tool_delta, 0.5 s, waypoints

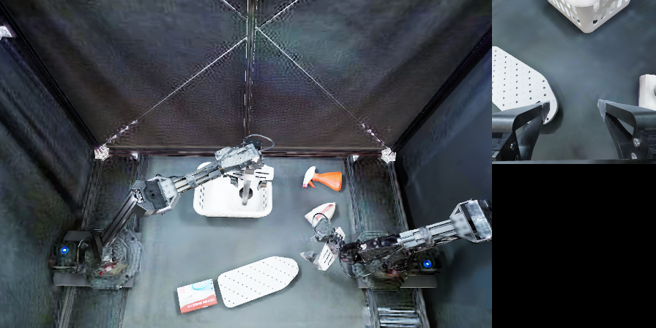R 234 1145 269, -61 75 25, 59 21 78, 62. L 30 1080 462, -2 100 -1, -99 -2 12, 62. Camera 1242, 2 89 45, 100 -2 0

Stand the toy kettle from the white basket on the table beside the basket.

R500500500500500500500 L493505501502500500500
